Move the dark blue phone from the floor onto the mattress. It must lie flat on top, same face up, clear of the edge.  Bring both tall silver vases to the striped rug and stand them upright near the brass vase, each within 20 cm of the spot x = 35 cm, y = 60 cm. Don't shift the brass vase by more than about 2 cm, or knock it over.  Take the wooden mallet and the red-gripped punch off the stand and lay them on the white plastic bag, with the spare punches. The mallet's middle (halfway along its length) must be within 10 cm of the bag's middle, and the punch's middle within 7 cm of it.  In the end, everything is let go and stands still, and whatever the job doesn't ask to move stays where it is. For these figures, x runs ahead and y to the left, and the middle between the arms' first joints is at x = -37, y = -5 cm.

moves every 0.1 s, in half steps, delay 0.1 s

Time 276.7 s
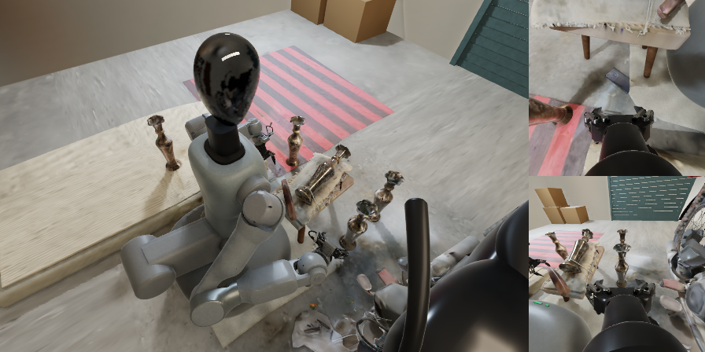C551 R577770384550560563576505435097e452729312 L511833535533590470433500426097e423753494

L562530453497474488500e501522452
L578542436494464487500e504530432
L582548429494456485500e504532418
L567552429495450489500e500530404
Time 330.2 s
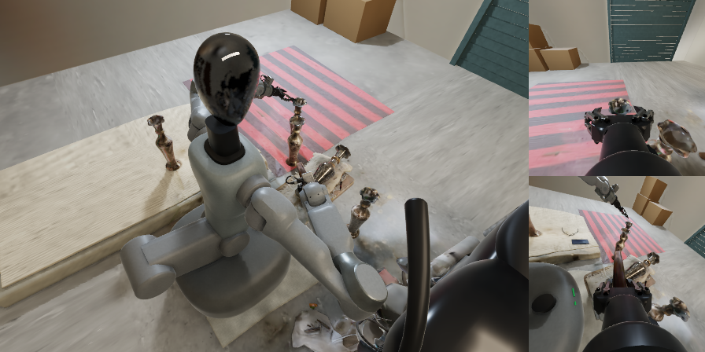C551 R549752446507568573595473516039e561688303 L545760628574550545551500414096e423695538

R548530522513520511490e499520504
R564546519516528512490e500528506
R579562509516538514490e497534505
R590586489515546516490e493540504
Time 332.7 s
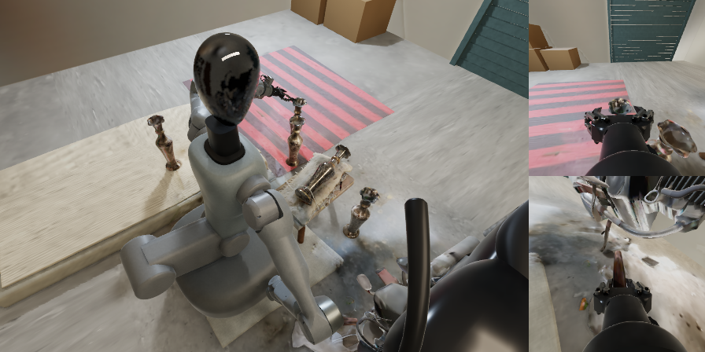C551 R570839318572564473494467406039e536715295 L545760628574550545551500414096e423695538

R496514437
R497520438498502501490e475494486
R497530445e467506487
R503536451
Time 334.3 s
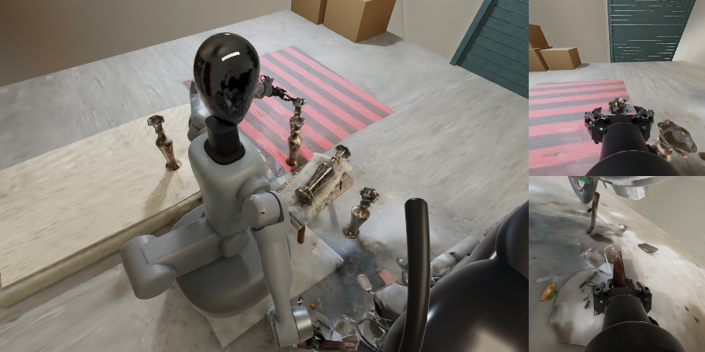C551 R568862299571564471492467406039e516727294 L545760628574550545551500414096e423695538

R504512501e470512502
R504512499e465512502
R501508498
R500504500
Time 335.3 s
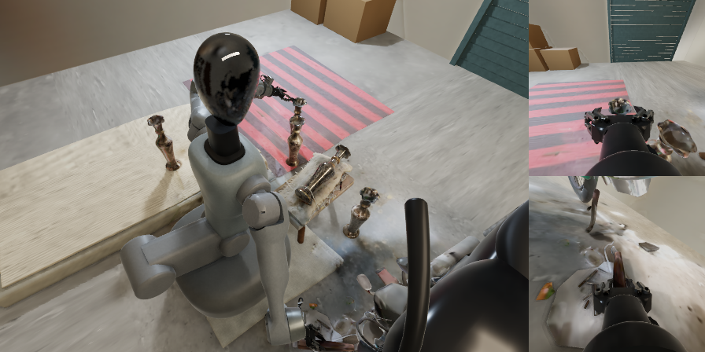C551 R568864298571564471492467406046e512729295 L545760628574550545551500414096e423695538

R500500500500500500506
hold
hold
hold
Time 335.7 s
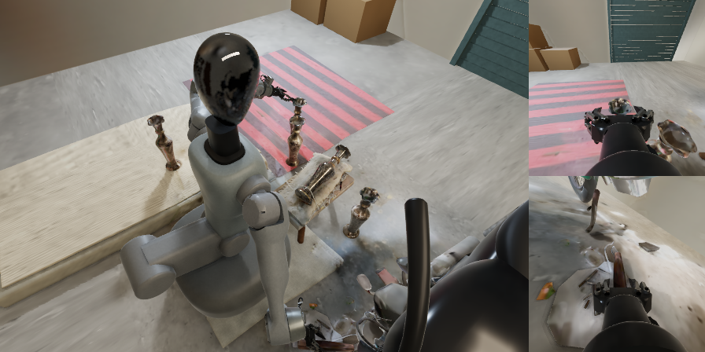C551 R568864298571564471492467406057e512729294 L545760628574550545551500414096e423695538

hold
R495474512501510502500
R490446524501518502500
R499436540503524503500
R502440545504528505500e502480487
R513440552505526503500e498490494
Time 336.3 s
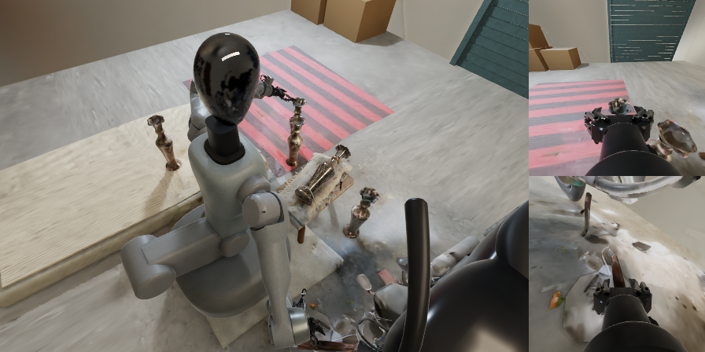C551 R566855303565565461479466408057e514725292 L545760628574550545551500414096e423695538

R513442552505526503500
R510466535502514501500
R509488518
hold
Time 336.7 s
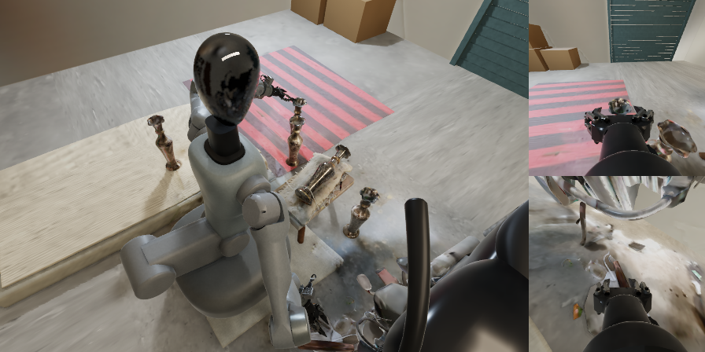C551 R568846311558567454467467411057e515724292 L545760628574550545551500414096e423695539

hold
hold
L518502484498502501500e509502502
L571510442497510497500e528506504
L647516375493522491500e560510508
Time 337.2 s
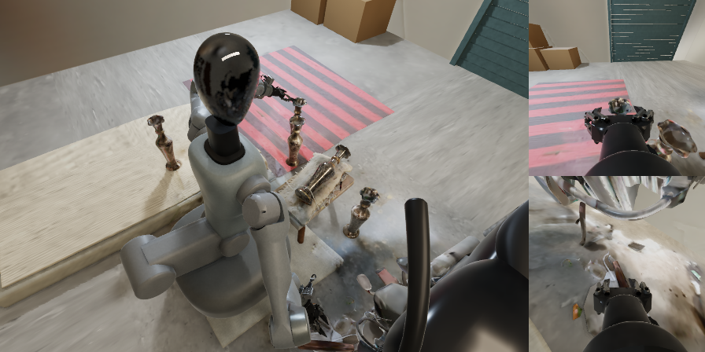C551 R568846311558567453467467412057e515724292 L547760627575550544551500414096e425695539

L706520302491536490500e590512510
L732510242492544488500e612506506
L640502333496526493500e571502503
L637500301495532495500e582494497
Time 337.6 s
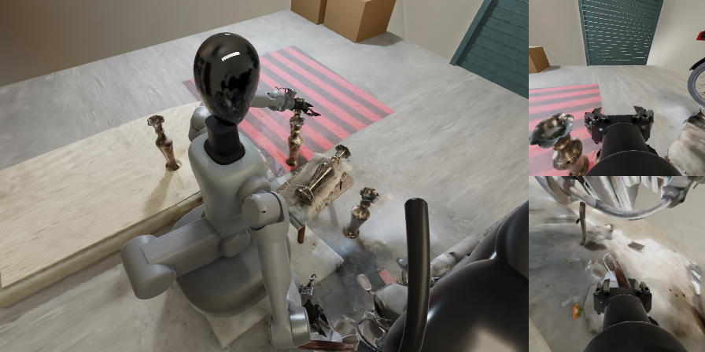C551 R568846311558567453467467412057e515724292 L586763588586546523530492405096e443696540

L664492229496540493500e620480491
L631490267496536493500e595486490
L595492263498536499500e591476484
L586496224502538499500e619454472
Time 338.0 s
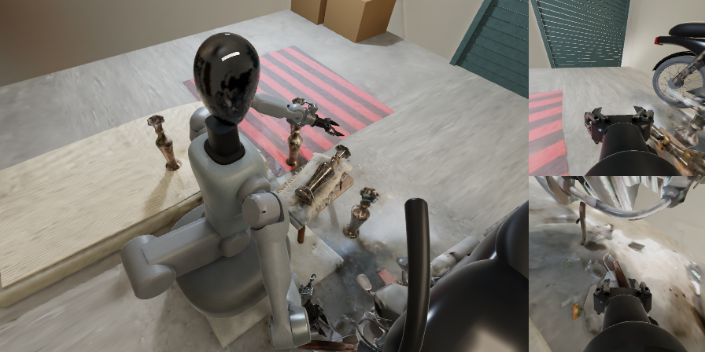C551 R568846311558567453467467412057e515724292 L612762544590543502507489401096e462693538

L571488259499536498500e595468475
L530504290503532503500e582460468
L510520281510532505500e601438454
L497516220512544505500e619426435
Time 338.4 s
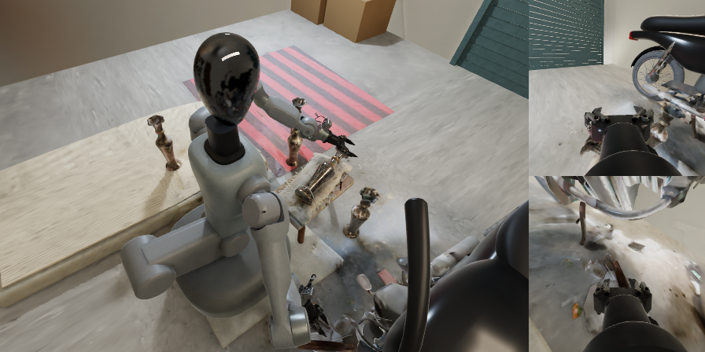C551 R568846311558567453467467412057e515724292 L624762497588543482484491402096e480685532

L469532297515534508500e594430436
L460538366515526508500e569440443
L466528410512518507500e549452455
L476518453509510504500e527472471
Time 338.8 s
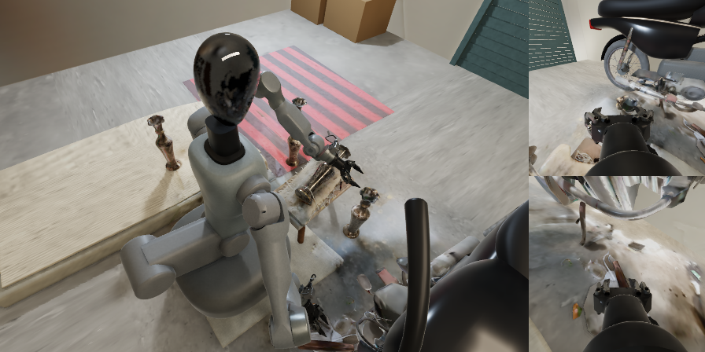C551 R568846311558567453467467412057e515724292 L620767458580549466462498407096e499672520

L490506480504504501500e511488488
L496504495
hold
hold
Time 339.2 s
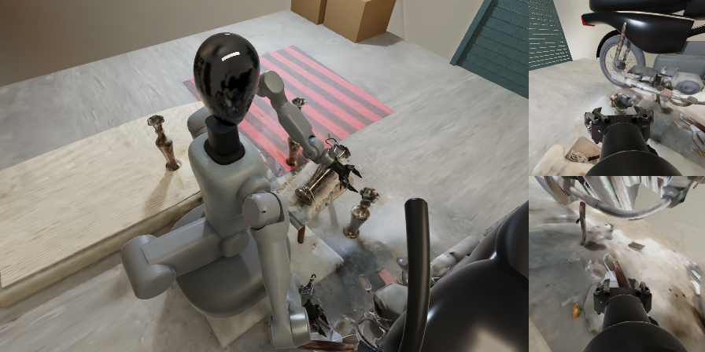C551 R568846311558567453467467412057e515724292 L618768454579551466460500408096e502670517

hold
L493522496
L486544494
L491560490
L505556488e509556493
L519550486e510562491
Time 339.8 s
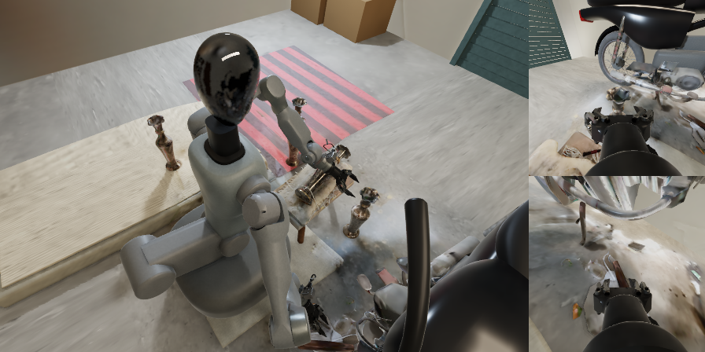C551 R568846311558567453467467412057e515724292 L616777452578551465459500409096e504675516

L527548486
L535542486
L537538485
L538532489e509554479
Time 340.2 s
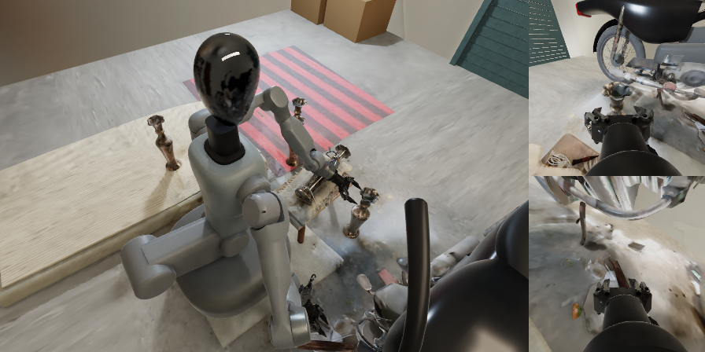C551 R568846311558567453467467412057e515724292 L622786448578551465459500409096e507686512

L535526490e502554485
L529520494
L518510497
L514510498
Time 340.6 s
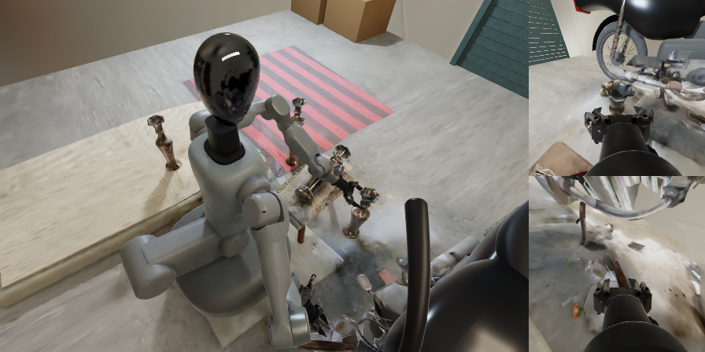C551 R568846311558567453467467412057e515724292 L627791446579551465460500409096e509694508

L514510498e495530495
L512512492e491536498
L512508499
L511506503
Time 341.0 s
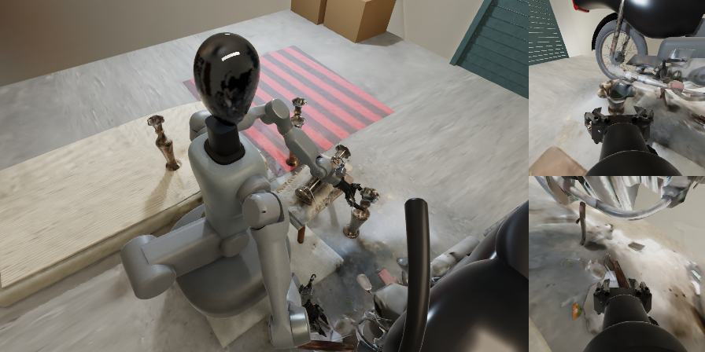C551 R568846311558567453467467412057e515724292 L630793444579551465459500409096e509699507

L510506499
L509508495e495524495
L509508495e491528498
L506506500
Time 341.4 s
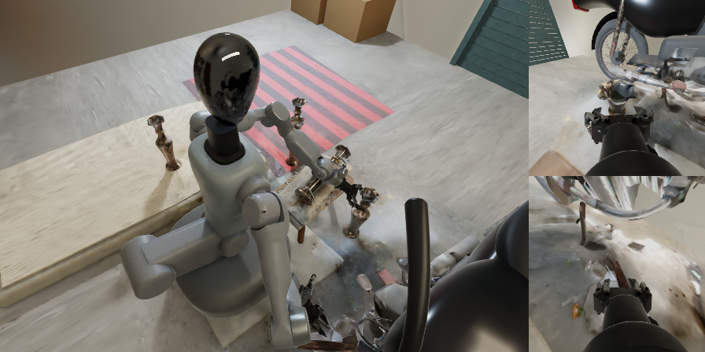C551 R568846311558567453467467412057e515724292 L632794443579551465459501409096e509701505

L504504505
hold
hold
hold
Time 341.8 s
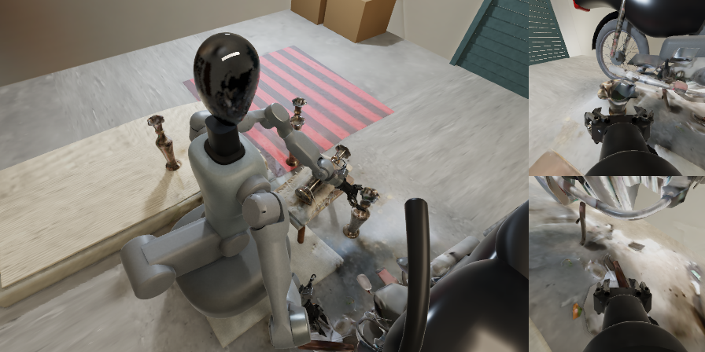C551 R568846311558567453467467412057e515724292 L632794444579551466460500408096e508703505

L501500502500500500460
L501500502500500500460
L500500500500500500460
L500500500500500500460
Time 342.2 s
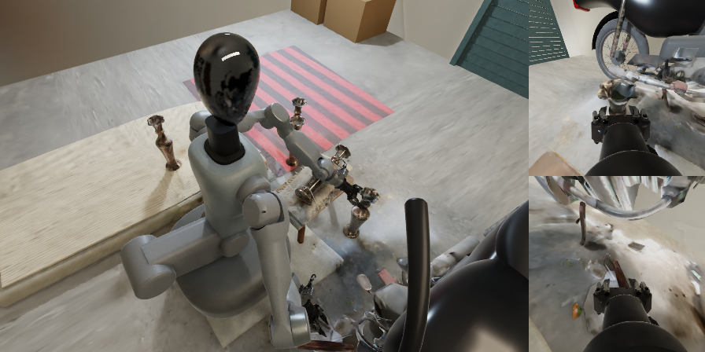C551 R568846311558567453467467412057e515724292 L632794444579551466460500408060e508703505

L500500500500500500460
L501500502500500500460
L501500502500500500460
L500500500500500500460
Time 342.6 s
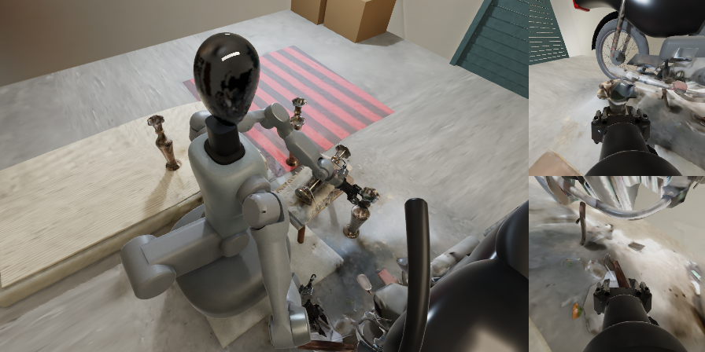C551 R568846311558567453467467412057e515724292 L632794444579551465460500409051e508703506

L499452502
L497404505
L503366503499498496490
L508352498496496495490
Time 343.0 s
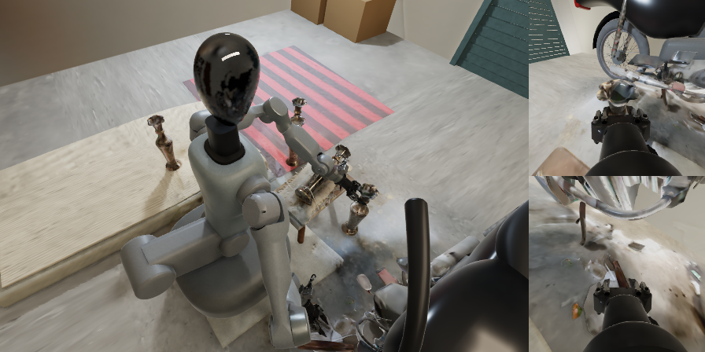C551 R568846311558567453467467412057e515724292 L631786446578554467461501408050e506697510

L495362497497496497490e472442541
L490368503499496496490e468446540
L490364509498494494490
L489362512496492495490
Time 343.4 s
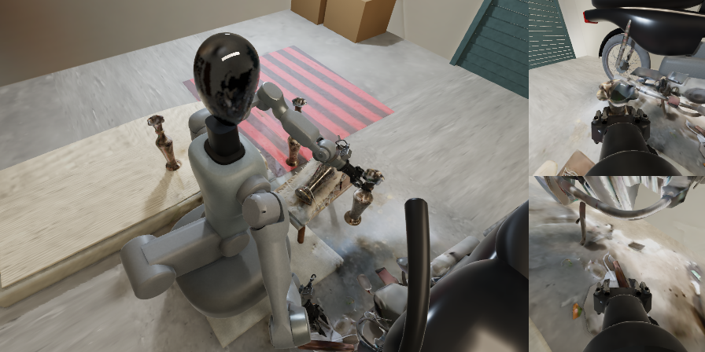C551 R568846311558567453467467412057e515724292 L629762449579554471465500406050e501685518

L495410504496496495490
L502458491
L502488491
L503486495
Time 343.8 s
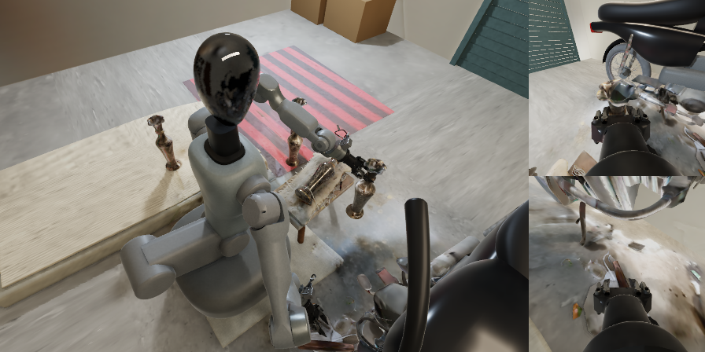C551 R568846311558567453467467412057e515724292 L627749451581553473468500405050e498678522

L505484495
L505484495
L506484498
L504486499
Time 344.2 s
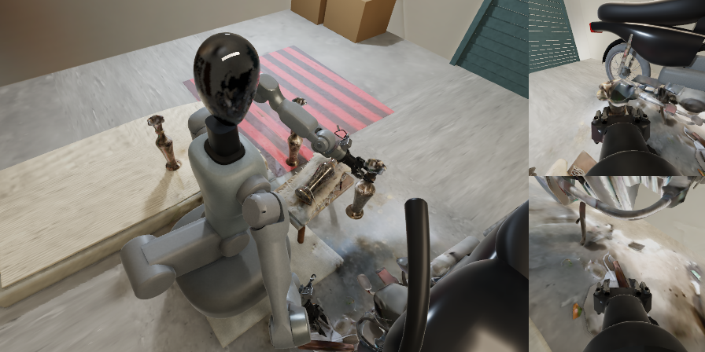C551 R568846311558567453467467412057e515724292 L627749450581552473468500405050e498678522

L504492499
hold
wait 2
L489454513502494499490
L477408527502488499490
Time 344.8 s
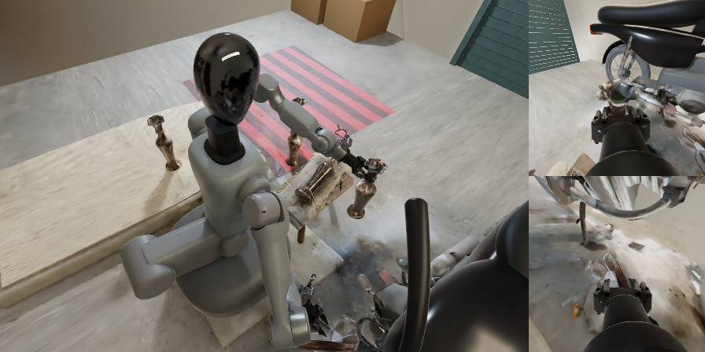C551 R568846311558567453467467412057e515724292 L627747451581552473469500405050e497677522

L472380533501486498490
L469388530501486498490
L461402532500486500490
L459402539500484500490
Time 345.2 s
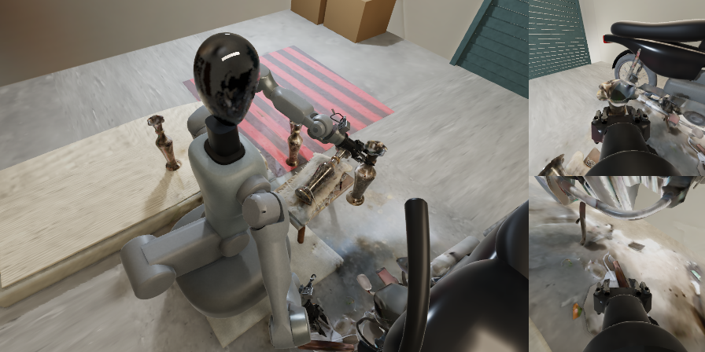C551 R568846311558567453467467412057e515724292 L622725459584552483480501402050e489667527

L459400545502480499490
L457404546502480499490
L453408547499480498490
L453410553499478498490
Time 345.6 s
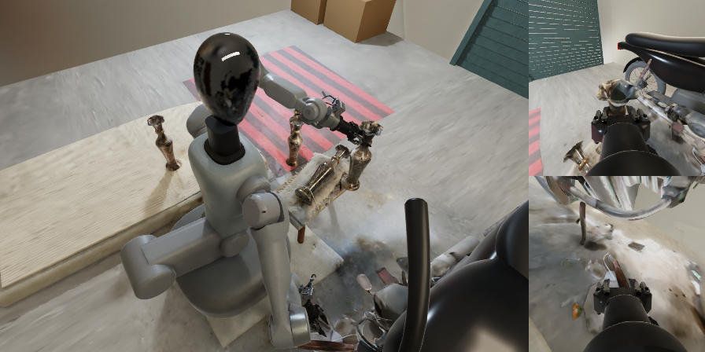C551 R568846311558567453467467412057e515724292 L613705469586552496496500400050e480658531

L448416558502476499490e454448505
L444420560502472499490e454446501
L449440556502474499490
L454460549502478499490
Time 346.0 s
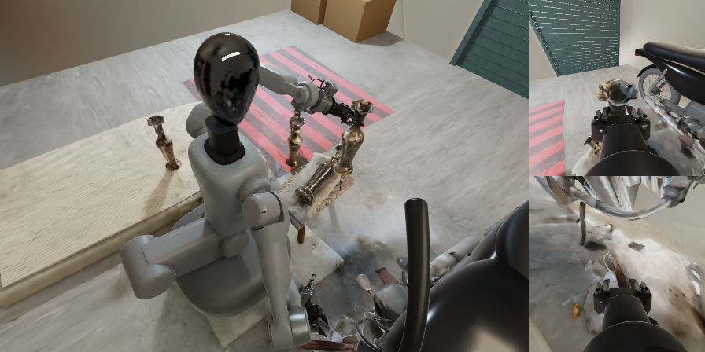C551 R568846311558567453467467412057e515724292 L602688482585551513515500401050e471649532

L455470548502478499490
L473480530502486499490
L471490531500486500490
L457498546501478502490
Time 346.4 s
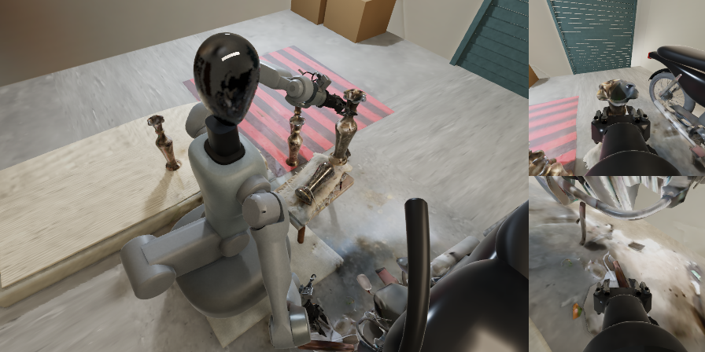C551 R568846311558567453467467412057e515724292 L595683490582551525529500404050e466646533

L449496556502476501490
L452508549502482499490
L452520551501486502490e455494509
L450526552501488502490e450492508
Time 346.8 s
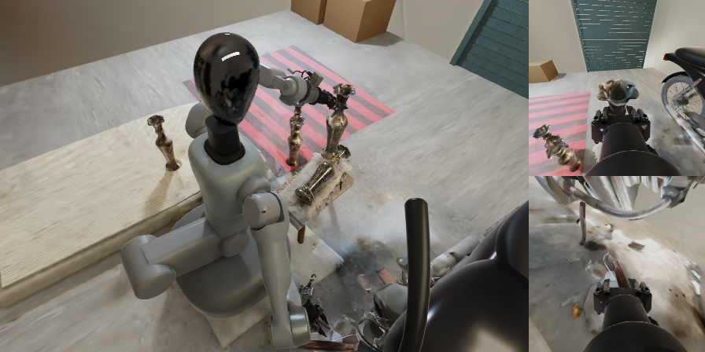C551 R568846311558567453467467412057e515724292 L585683500578551537543500410050e461645534

L467514537502492501490
L468522534502494501490
L460528543
L450536552501494502490
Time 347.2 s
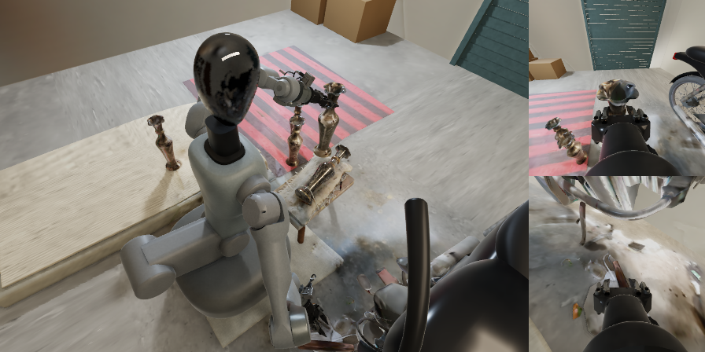C551 R568846311558567453467467412057e515724292 L577686509576550542549500413051e452645535

L466530533e461502503
L469530530e459502501
L462530540502498501490
L452542551
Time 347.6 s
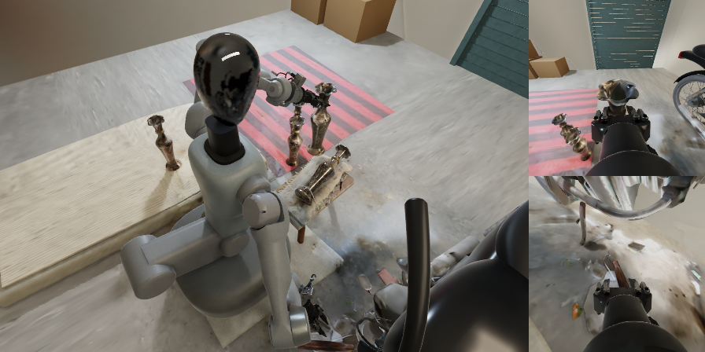C551 R568846311558567453467467412057e515724292 L570691517574551544551500414051e442648537

L468532528
L466534528
L460538536
L451550547
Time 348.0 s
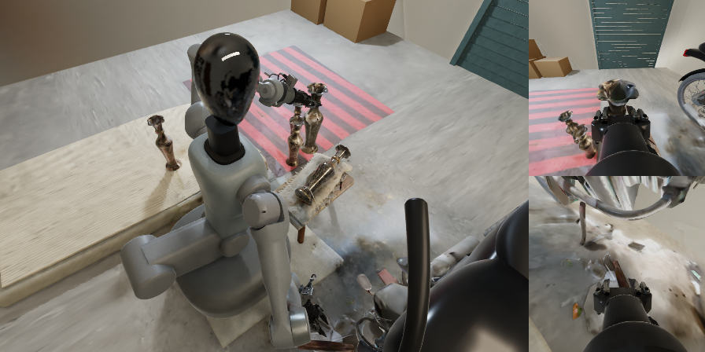C551 R568846311558567453467467412057e515724292 L563697524574550545552500414051e431655538

L468536528
L470536527
L464540533501504502490
L452552545
